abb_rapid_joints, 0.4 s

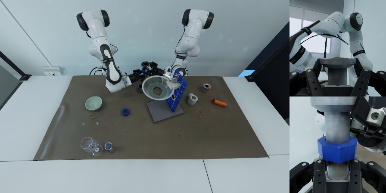R joints 11 9 9 -137 85 83 -144, 289 2 194, -50 86 7, 86 51 -3, 37. L joints -22 3 -6 -149 -109 72 146, 295 -5 273, -24 -87 42, -95 29 8, 68. Camera 1044 -33 878, -59 3 -81, 2 100 2
T_ROB_R: MoveAbsJ [11.2,8.5,9.3,-137.4,85.2,83.4,-144.0], vmax, fine, tool0;
T_ROB_R: g_MoveTo 36.8;
T_ROB_L: MoveAbsJ [-22.2,3.0,-6.2,-148.7,-108.9,71.7,145.6], vmax, fine, tool0;
T_ROB_L: g_MoveTo 68.3;

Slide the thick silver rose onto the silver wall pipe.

T_ROB_R: g_MoveTo 0.0;
T_ROB_L: MoveAbsJ [-22.1,5.0,-5.9,-147.4,-107.4,70.5,147.3], vmax, fine, tool0;
T_ROB_L: g_MoveTo 27.9;
